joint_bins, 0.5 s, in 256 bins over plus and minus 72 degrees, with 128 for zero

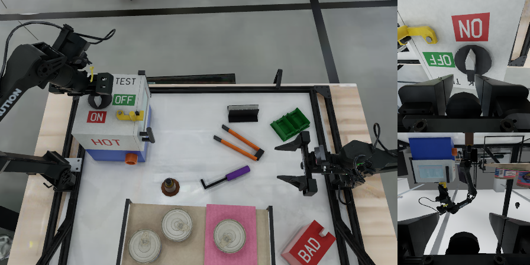R joints 8 1 2 0 9 1, -1 -218 206, 4 100 2, -100 4 2, 80. L joints 54 70 83 -80 1 -30, 194 307 279, 29 -25 -92, 16 96 -21, 30. Camera -304 9 1034, 43 0 -90, -1 -100 -1

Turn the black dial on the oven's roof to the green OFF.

128 128 128 128 128 128 255 128 130 129 127 127 125 92
